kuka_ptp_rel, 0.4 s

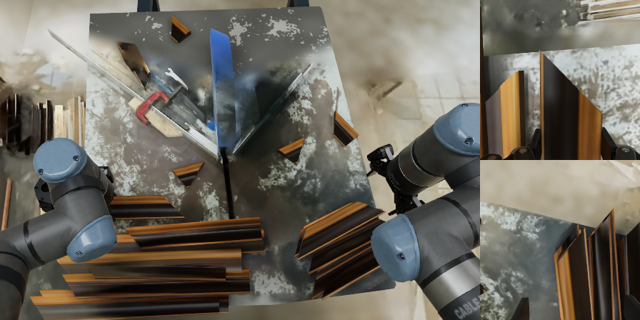R joints -72 -72 -126 -72 90 91, 366 -299 194, 0 0 -100, -95 -30 0, 87. L joints -69 -91 -133 -46 90 -68, 411 294 63, 0 0 -100, 100 -3 0, 56. Camera 171 52 939, 36 -8 -93, -8 -100 5

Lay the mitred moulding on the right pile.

R: GRIP(87.6)
L: PTP_REL {A1 0.00, A2 0.06, A3 0.02, A4 -0.07, A5 0.00, A6 0.00}
L: GRIP(15.5)
